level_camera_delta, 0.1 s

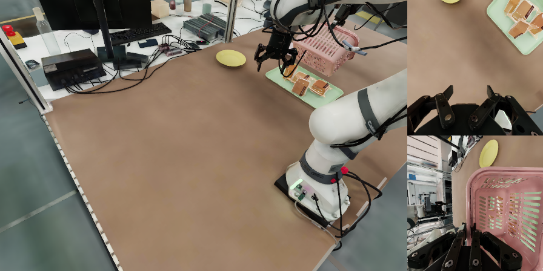R 649 451 1106, -60 62 -51, 47 79 40, 18. L 304 509 793, 0 100 0, 100 0 -9, 88. Camera 766, 6 76 65, 100 -8 0

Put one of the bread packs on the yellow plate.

R548508527510501487482 L513500509500499500499
